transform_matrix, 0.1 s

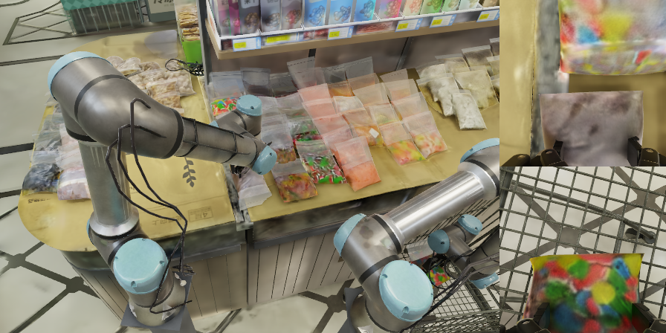R 355 -696 -366, -9 6 -99, -48 87 10, 88. L 443 92 48, 0 0 -100, 40 -91 0, 64. Camera -319 22 924, 67 6 -74, 9 -100 1
right matrix: -0.872 -0.481 -0.095 0.355 -0.487 0.872 0.059 -0.696 0.054 0.097 -0.994 -0.366; gripper: 0.088
left matrix: 0.914 0.405 -0.003 0.443 0.405 -0.914 0.001 0.092 -0.002 -0.002 -1.000 0.048; gripper: 0.064

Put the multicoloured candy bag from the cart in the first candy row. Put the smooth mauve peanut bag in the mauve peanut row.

right matrix: -0.872 -0.480 -0.095 0.353 -0.487 0.872 0.059 -0.696 0.055 0.097 -0.994 -0.371; gripper: 0.046
left matrix: 0.915 0.405 -0.002 0.443 0.405 -0.915 0.001 0.092 -0.002 -0.002 -1.000 0.046; gripper: 0.023
